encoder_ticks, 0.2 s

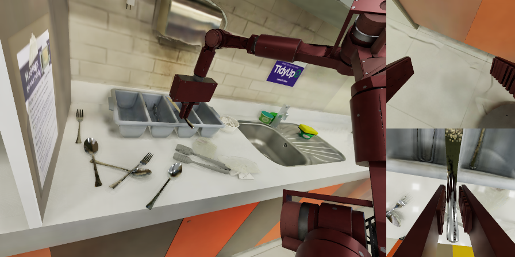R joints 74 58 -69 -70 140 75 22, 595 -558 147, 8 -3 -100, -27 -96 1, 14. L joints 74 89 -77 -82 10 45 -16, 483 390 -438, 53 -1 -85, -3 -100 0, 92. Base. Head -49 40. Camera 206 -34 491, 45 -73 -51, -70 -65 30
2886,2713,1263,1254,3636,2897,2302,14,2889,3066,1172,1111,2159,2558,1864,92,0,0,2048,1492,2503

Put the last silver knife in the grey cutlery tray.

2823,2709,1261,1369,3645,2918,2272,0,2889,3066,1172,1111,2159,2558,1864,92,0,0,2048,1494,2503
